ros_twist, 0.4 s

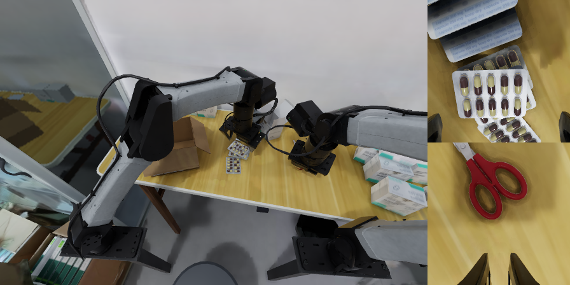R 227 -263 60, 25 -19 -95, -54 -84 3, 17. L 319 -70 61, 8 -5 -100, -57 -82 0, 92. Camera -86 -9 531, 65 6 -76, 6 -100 -3

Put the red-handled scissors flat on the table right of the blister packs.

right_twist: {linear: {x: 0.109, y: -0.067, z: 0.053}, angular: {x: 0.02, y: 0.14, z: 0.88}}
right_gripper: {position: 0.041}
left_twist: {linear: {x: 0.008, y: -0.003, z: -0.033}, angular: {x: 0.00, y: 0.00, z: 0.00}}
left_gripper: {position: 0.092}
